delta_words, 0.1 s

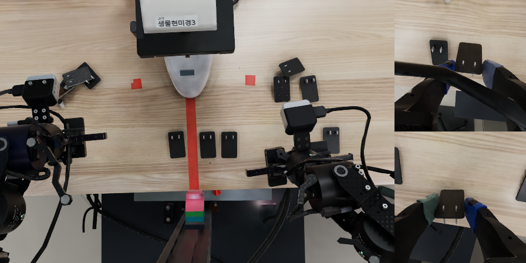R 130 668 -4, -11 97 20, 99 9 15, 29. L -246 640 28, -5 99 12, 100 4 8, 30. Camera 714, -3 100 5, 100 3 0

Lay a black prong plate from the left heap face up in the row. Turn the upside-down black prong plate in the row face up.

R left 13 up 2 away 17 tipnear 17 cw 2 tipright 3 close 5 L left 5 down 1 near 13 tipnear 19 close 6
